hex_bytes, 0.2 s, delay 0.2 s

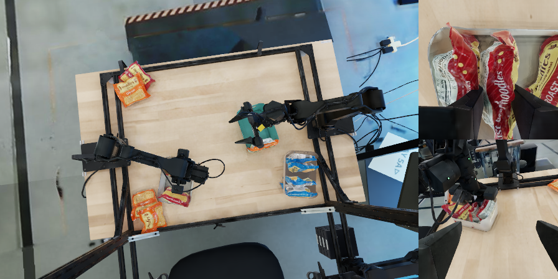R 99 1196 208, -88 37 -29, -24 18 95, 79. L -119 1358 63, -5 100 -4, -14 -4 -99, 25. Camera 1448, 0 99 15, 100 0 0

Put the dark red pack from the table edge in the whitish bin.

8008008008008008000038047F984A800800800FFF
